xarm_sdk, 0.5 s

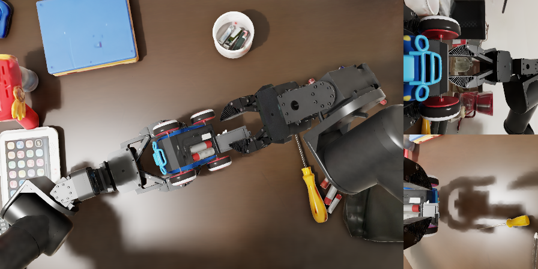R 316 -30 132, -15 61 -78, -97 -24 -1, 40. L 292 49 111, 25 -97 -3, -97 -25 0, 76. Camera 296 -28 857, 2 8 -100, -9 -99 -8
right.set_servo_cartesian([316.3, -30.2, 132.0, -179.5, 38.7, -75.6])
right.set_gripper_position(325)
left.set_servo_cartesian([291.8, 49.4, 110.8, -173.0, -88.2, -82.7])
left.set_gripper_position(614)

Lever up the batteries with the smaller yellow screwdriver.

right.set_servo_cartesian([317.3, -46.3, 105.1, -180.5, 38.4, -76.5])
right.set_gripper_position(326)
left.set_servo_cartesian([291.7, 49.5, 110.6, -173.8, -88.2, -81.8])
left.set_gripper_position(280)
